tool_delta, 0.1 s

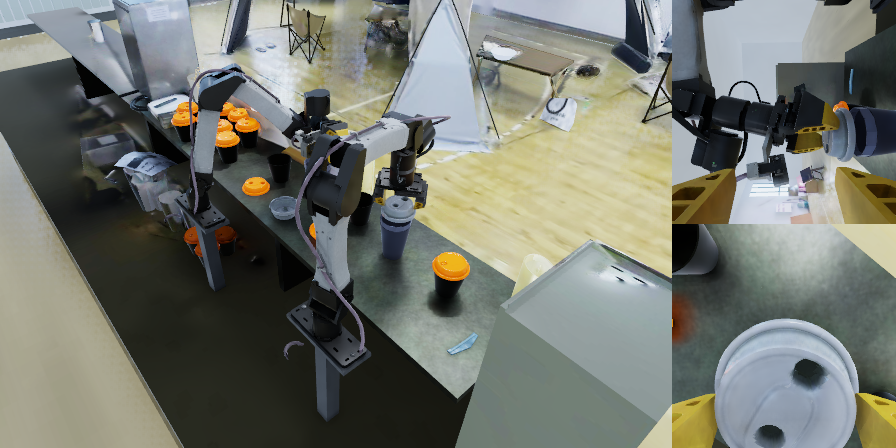R 160 681 959, 5 97 26, 98 1 -22, 71. L 19 610 1094, 37 0 -93, -1 100 0, 56. Camera 852, 0 62 79, 100 0 0

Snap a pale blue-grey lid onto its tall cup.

R495498507501497501497 L500500500500500500501
